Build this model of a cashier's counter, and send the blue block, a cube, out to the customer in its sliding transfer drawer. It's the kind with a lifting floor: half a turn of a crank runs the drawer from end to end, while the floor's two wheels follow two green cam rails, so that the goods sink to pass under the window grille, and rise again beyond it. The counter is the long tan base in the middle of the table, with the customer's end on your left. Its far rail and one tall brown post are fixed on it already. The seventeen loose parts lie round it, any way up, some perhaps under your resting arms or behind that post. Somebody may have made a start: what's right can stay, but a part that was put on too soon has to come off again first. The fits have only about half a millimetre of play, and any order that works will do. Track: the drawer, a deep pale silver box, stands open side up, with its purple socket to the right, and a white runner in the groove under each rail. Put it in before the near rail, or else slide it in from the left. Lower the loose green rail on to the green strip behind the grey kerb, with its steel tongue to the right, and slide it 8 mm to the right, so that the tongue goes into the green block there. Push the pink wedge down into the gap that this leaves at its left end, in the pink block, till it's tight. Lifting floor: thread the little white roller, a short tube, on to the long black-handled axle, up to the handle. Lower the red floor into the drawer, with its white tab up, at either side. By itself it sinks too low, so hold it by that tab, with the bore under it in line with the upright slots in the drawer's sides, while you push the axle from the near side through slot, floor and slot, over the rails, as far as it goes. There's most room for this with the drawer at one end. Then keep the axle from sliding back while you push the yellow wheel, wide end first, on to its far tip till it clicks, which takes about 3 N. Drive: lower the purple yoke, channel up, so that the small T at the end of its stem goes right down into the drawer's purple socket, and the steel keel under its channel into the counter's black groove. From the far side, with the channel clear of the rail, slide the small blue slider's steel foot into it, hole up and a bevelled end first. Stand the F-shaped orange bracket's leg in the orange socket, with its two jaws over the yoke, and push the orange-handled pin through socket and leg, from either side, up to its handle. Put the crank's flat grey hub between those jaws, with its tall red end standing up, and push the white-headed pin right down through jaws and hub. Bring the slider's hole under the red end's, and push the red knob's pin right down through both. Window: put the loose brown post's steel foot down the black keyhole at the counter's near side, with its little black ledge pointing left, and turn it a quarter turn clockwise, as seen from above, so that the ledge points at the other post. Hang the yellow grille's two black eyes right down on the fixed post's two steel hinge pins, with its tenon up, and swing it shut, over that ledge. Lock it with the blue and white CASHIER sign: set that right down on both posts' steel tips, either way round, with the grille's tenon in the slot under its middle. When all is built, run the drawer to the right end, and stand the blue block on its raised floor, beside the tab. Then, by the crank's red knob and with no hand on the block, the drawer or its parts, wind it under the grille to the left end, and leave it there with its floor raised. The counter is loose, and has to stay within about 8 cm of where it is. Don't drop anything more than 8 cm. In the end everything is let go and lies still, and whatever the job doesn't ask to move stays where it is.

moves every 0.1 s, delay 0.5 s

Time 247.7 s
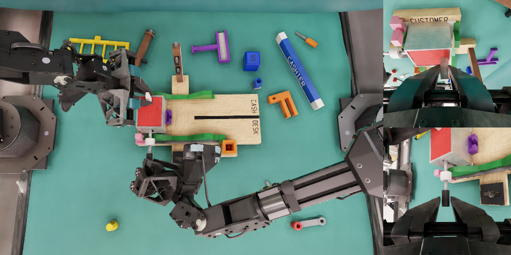C578 R479652264441560554572570501014 L478645297550586505500495600013

R501500513
R500502518499503499490
R500501520499503499490
R500501523499503499490
R501500523499504500490
R501500524499504500490
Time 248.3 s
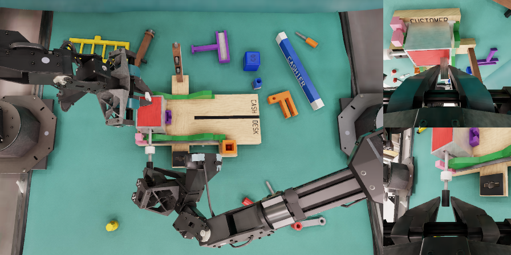C578 R479651259439559552571570504014 L478645297550587505500495600013

R501500524500504500490
R501501525499505499490
R501499524499505500490
R502499524499505500490
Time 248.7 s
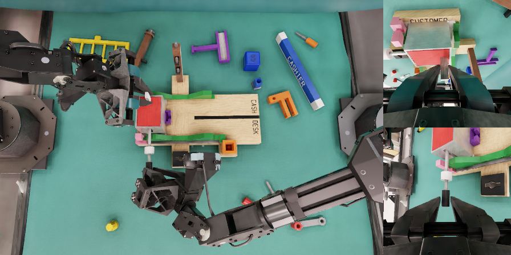C578 R479651259438560551571570505014 L478645297550587505500495600013

R502499524499505499490
R501499524499505500490
R501499522499505500490
R501500515500504500490
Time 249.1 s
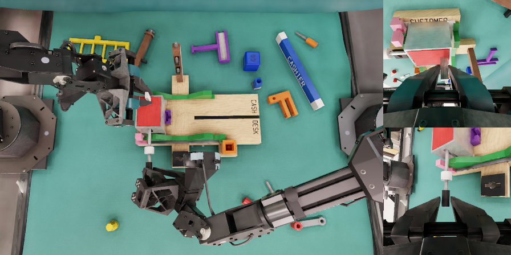C578 R479652259438559551571570506014 L478645297550587505500495600013

R502501506
R502502504
R501501503
R501502503
R501501503
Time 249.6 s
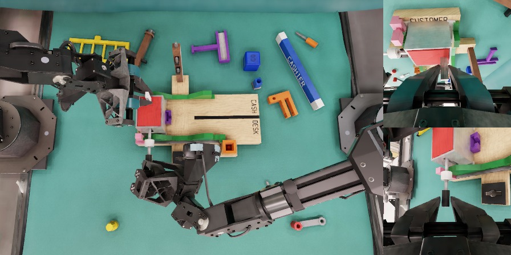C578 R478651263439560552571570503014 L478645297550586505500495600013

R501501503
R501501502
R501502502
hold
hold
